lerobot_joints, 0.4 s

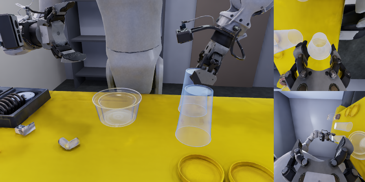R joints -100 -66 88 -117 24 1 56, 324 -62 245, 37 93 10, 7 8 -99, 120. L joints 51 -2 -23 -131 50 -37 -30, 212 233 103, 0 -42 -91, -100 -1 0, 70. Camera 791 125 312, -91 -10 -40, -11 99 0
{"right_j1.pos": -100.4, "right_j2.pos": -66.1, "right_j3.pos": 87.8, "right_j4.pos": -117.3, "right_j5.pos": 24.0, "right_j6.pos": 0.8, "right_j7.pos": 56.1, "right_grip.pos": 99, "left_j1.pos": 51.2, "left_j2.pos": -1.9, "left_j3.pos": -23.5, "left_j4.pos": -130.9, "left_j5.pos": 49.5, "left_j6.pos": -36.5, "left_j7.pos": -29.5, "left_grip.pos": 58}

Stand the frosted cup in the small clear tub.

{"right_j1.pos": -101.5, "right_j2.pos": -67.0, "right_j3.pos": 86.6, "right_j4.pos": -116.4, "right_j5.pos": 22.7, "right_j6.pos": -1.0, "right_j7.pos": 55.7, "right_grip.pos": 100, "left_j1.pos": 51.5, "left_j2.pos": 4.5, "left_j3.pos": -22.9, "left_j4.pos": -133.7, "left_j5.pos": 53.6, "left_j6.pos": -34.0, "left_j7.pos": -18.4, "left_grip.pos": 24}
